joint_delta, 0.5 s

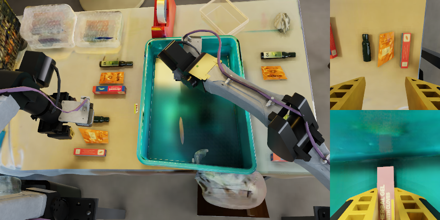R joints 50 159 146 -48 24 47, 451 38 21, 59 7 -80, -2 -99 -10, 14. L joints -7 80 64 -73 9 83, 226 344 135, -1 -16 -99, -100 1 1, 48. Camera -1 0 846, 34 12 -93, 4 -99 -12

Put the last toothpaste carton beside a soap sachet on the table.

R499465499483494494497 L500500500500500500502
